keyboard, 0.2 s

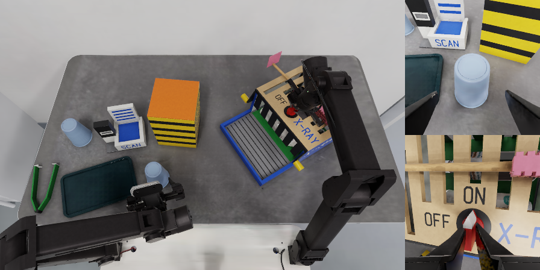R 304 698 432, 0 95 30, 52 26 -82, 14. L -150 779 194, -20 60 78, 97 -1 26, 89. Camera 893, 0 90 43, 100 0 0

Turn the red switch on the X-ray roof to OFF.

R> x11 L> w1
